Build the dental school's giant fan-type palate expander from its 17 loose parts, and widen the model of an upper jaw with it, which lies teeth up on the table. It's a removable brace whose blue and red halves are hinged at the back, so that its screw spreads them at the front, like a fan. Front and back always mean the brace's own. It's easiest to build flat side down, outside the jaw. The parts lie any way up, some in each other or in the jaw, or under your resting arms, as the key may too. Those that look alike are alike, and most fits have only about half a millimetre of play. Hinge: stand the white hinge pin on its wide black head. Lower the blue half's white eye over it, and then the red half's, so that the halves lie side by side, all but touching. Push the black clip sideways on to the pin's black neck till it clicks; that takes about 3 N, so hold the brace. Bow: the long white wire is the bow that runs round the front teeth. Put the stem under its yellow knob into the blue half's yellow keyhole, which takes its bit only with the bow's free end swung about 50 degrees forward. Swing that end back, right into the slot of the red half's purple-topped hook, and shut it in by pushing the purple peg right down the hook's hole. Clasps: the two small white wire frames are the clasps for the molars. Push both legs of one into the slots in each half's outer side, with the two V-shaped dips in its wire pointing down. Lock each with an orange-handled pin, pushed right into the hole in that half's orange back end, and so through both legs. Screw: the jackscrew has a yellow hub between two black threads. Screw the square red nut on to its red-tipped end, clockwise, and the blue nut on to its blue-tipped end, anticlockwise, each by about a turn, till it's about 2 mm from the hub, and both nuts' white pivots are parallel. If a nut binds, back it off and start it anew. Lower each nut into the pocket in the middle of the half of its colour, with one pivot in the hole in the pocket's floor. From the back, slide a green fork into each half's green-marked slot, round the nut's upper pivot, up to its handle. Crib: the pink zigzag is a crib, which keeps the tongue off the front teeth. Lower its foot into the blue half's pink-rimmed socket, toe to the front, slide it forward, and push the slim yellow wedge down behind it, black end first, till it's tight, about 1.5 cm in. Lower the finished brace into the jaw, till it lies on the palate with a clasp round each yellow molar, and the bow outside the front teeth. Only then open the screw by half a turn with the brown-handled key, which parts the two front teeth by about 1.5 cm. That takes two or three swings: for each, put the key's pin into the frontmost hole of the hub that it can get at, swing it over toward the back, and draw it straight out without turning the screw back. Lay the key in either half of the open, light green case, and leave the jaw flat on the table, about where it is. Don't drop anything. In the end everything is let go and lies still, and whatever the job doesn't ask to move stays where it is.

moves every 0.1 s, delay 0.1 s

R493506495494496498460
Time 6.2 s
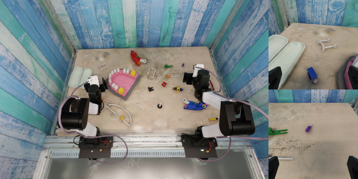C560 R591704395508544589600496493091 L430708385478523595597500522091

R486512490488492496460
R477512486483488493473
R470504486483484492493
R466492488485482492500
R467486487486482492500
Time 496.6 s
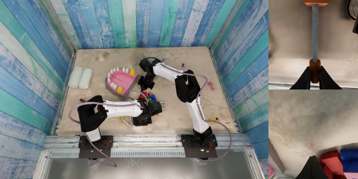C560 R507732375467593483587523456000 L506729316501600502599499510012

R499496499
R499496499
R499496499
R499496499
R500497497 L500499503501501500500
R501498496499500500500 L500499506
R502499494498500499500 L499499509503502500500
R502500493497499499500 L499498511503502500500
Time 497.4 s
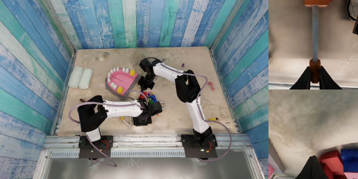C560 R507731374466593483587523456000 L506728316501600502599499510012

R502500493497499499500 L499498513503502500500
R502500493497499498500 L498499514503501500500
R503500494498499498500 L499499514
R503500494498499498500 L499499514
R503500494498499498500 L499499514
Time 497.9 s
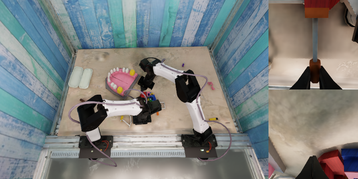C560 R507731374466592482587523456000 L506728319501600503600498509012

R503500494498499498500 L499499514
R503500494498499498500 L498500514
R503500494 L498501514
R503500495 L498501512
R503500495 L498501509
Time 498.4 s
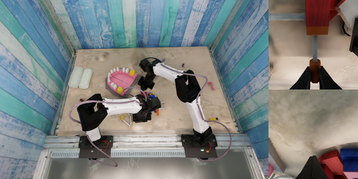C560 R507731374466592482587523456000 L506728322502600503600498509012

R502500496 L498501507
R502500496 L498501506
R502500497 L498501506
R502500498 L498501506
L498501506
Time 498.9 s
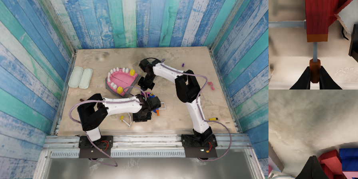C560 R507731373467592480587522456000 L506728322502600503600498509012

L498501505
L499500504
L499500503
L499500503
L499500502
L499500502
L499500502
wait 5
L499500504
L499500507
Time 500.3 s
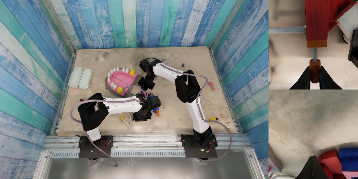C560 R508731373468593480587521456000 L506728323501600504600498508012

L499500509
L500499510
L500499511
L501498511
L501498511
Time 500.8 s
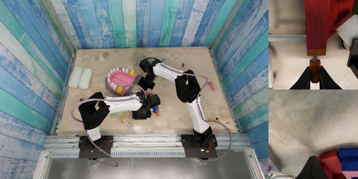C560 R508731373468593481587521456000 L505728326500600504600499507012

L501498510
L501498509
L501498509
L502498507
L502498505
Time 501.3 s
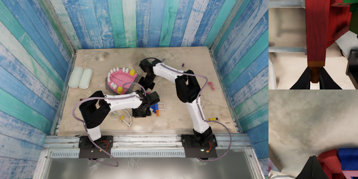C560 R508731373468593481587521456000 L504728329499600504600500507012

L502498505
L503498504
L503498504
L503498505
L503498504
L503499504
L503499504
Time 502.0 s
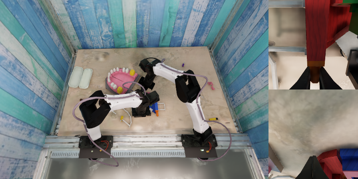C560 R508731373468593481587521456000 L504728329499600503600500507012

L503499503
L503499503
L503499503
L503499503
L503499503
L503499503
L503500503
L503500503
L503500503
R503492499498501499500 L503499504501500499500
R506484501496501498500 L503499505501501499500
R507476502496501498500 L505500503501504499500
R509476501497500498500 L505501500501507499500
R511484501498500497500 L505502495500508500500
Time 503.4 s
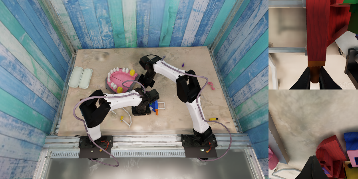C560 R507724373467592478587521455000 L504728332500600505600500508012

R511488506 L506502492499509500500
R507487517506501499500 L506502489498509500500
R504488523509501501500 L505503487496509500500
R503490524510501501500 L504503485496509500500
R502489525511501502500 L505503484495509499500
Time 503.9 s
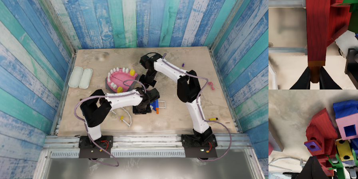C560 R509720368470591471588515455000 L505727334500600508600500505012

R502488526511501502500 L505502483495509499500
R502490526511502502500 L507502483495510499500
R502491526511502502500 L507502483495512499500
R502493526511502502500 L508502483495512499500
R502493527512502502500 L508503482494512499500
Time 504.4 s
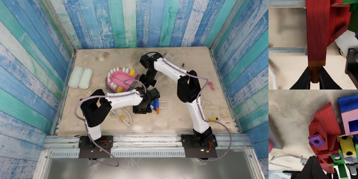C560 R509719368470591471588515455000 L506727335500600508600500500012

R502493527512502502500 L507503482494510500500
R502493527512502502500 L506503481494509500500
R502493526511502502500 L505503481494508500500
R499493523511501502500 L504503481494507499500
R497494518510500502500 L504503480494507499500
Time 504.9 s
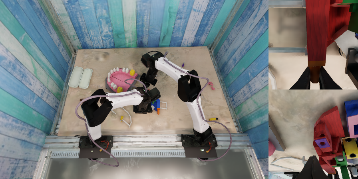C560 R511718372468591475587517454000 L507727335501600509600500496012

R496497511507499501500 L503503481494506500500
R497499506504499500500 L501503484494504500500
R498502502 L499502489495502500500
R499503499 L496502493497501501500
R499504498 L496502495
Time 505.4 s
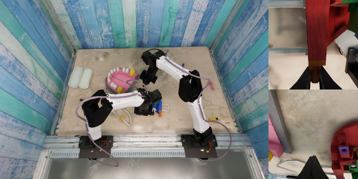C560 R510717376467593482587522456000 L509727331503600505600498491012

R500504498 L496502497
R500503498 L496502498
R500503498 L496502498
R500503498 L496502498
R501503498 L496502498
R501503499 L497502498
R501503499 L497501499
R500503498 L497501499
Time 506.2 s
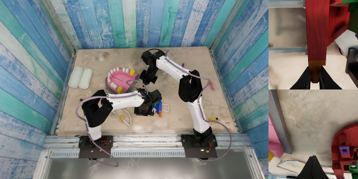C560 R510717376467593482587522456000 L508728331502600505600498491012

R500503498 L498500499
R500503499
R501503499
R501503499
R505501497499494503500
R510500495499488506500
R519499493499482510500 L499500500499499500514
R528497492499479513500 L499500500499499500510
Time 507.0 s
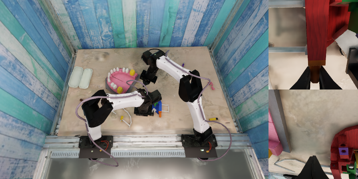C560 R511717376466592479590525464000 L508728331502600505600498491016

R534492491500478515500 L499500500499500500506
R533484489502477518500
R530478486504478520500
R528477484505478521500
R527480483506479522500 L496493499500499501500
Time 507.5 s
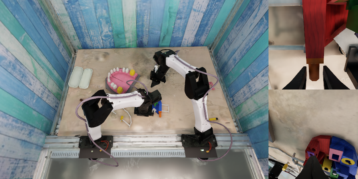C560 R526719376457586471590540486000 L509728330503600504599498490023

R527483483506480522500 L494487497499499502500
R526485483507482523500 L494480496499500503500
R525485484509483523500 L496474498
R523484483511484524500 L493461499500502502523
R521484485513485524500 L487453499499505503523
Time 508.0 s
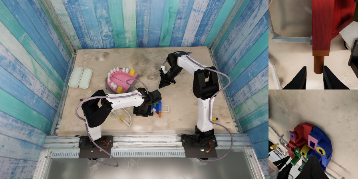C560 R539718373445577468580560507000 L506724329498600501599502490032

R512484488510489520500 L490461500499505502512
R510485490511490519500 L479467500498510503500
R511487489512491520500 L467473500496514506500
R510487488510493517500 L469477501496513506500
R513488490512494518500 L466480501495515506500
